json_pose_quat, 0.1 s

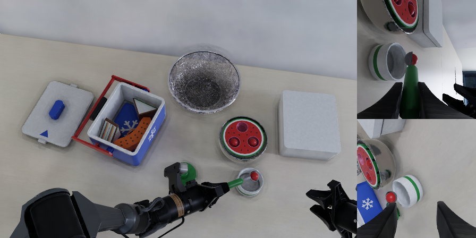R 277 -291 113, 46 57 -68, -56 -41 -72, 40. L 273 -65 111, 55 -74 -39, 1 -46 89, 16. Camera 8 -3 963, 45 7 -89, 16 -99 0
{"right": {"position": [0.277, -0.291, 0.113], "rotation": [0.386, -0.834, 0.380, -0.101], "gripper": 0.040}, "left": {"position": [0.273, -0.065, 0.111], "rotation": [0.495, 0.820, 0.151, 0.245], "gripper": 0.016}}

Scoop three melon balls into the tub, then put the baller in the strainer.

{"right": {"rotation": [0.386, -0.834, 0.380, -0.102]}, "left": {"position": [0.273, -0.065, 0.108], "rotation": [0.488, 0.823, 0.132, 0.259], "gripper": 0.001}}
